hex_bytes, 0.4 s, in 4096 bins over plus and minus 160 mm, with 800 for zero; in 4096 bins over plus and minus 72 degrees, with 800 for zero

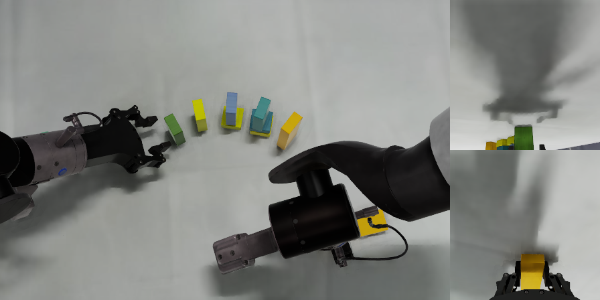R 147 850 93, 25 96 7, -25 0 97, 30. L -115 818 225, 62 70 34, -48 0 88, 36. Camera 865, -2 97 24, 100 2 0

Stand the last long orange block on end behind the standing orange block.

7E681470381684E844FFF8557FD7D57FC7FD801FFF
